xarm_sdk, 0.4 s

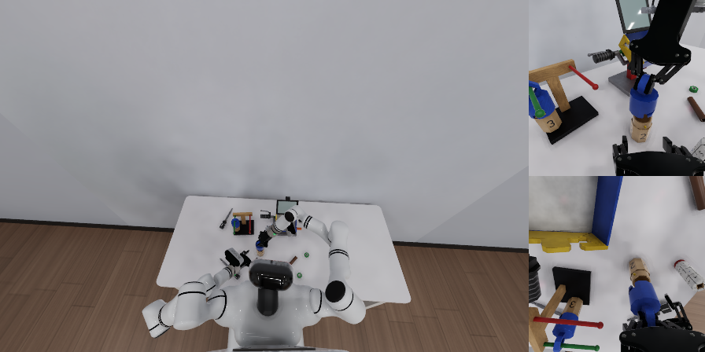R 332 36 150, -8 50 -86, -98 -18 -1, 12. L 283 80 85, 59 -52 -62, -67 -74 -2, 58. Camera -102 11 1281, 63 -1 -78, -1 -100 0
right.set_servo_cartesian([332.0, 35.8, 150.1, -179.6, 30.4, -79.6])
right.set_gripper_position(169)
left.set_servo_cartesian([282.8, 80.0, 84.9, -178.5, -51.8, -43.3])
left.set_gripper_position(842)

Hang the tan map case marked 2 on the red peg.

right.set_servo_cartesian([332.0, 35.8, 150.1, -179.6, 30.3, -79.6])
right.set_gripper_position(0)
left.set_servo_cartesian([289.2, 64.9, 69.3, -179.8, -52.4, -37.5])
left.set_gripper_position(849)
